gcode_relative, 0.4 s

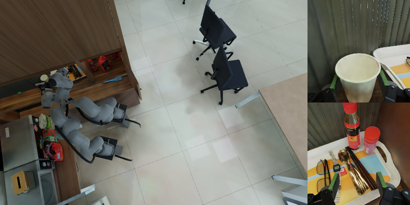R 374 -451 602, 21 -71 -67, -96 -29 0, 74. L 645 -345 470, 47 -88 -11, -88 -47 0, 74. Camera -619 173 2121, 6 -29 -95, -98 -21 0

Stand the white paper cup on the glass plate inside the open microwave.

T1 G91 G1 X0.0 Y0.0 Z0.0 A0.0 B0.0 C0.0 S73.7
T2 G91 G1 X-0.1 Y0.5 Z0.4 A-0.1 B0.1 C0.1 S67.7
